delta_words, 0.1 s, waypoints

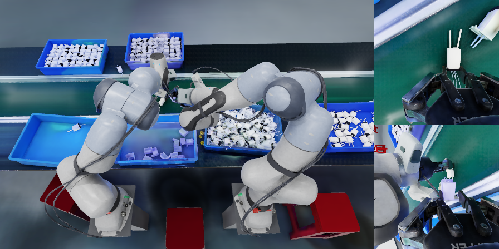R -75 925 685, -57 67 48, 53 74 -41, 38. L -153 1080 803, -1 100 0, -91 -1 42, 33. Camera 1097, -1 87 49, 100 1 0

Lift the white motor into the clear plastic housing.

R down 1 tipaway 0 close 38 L up 1 cw 1 close 33
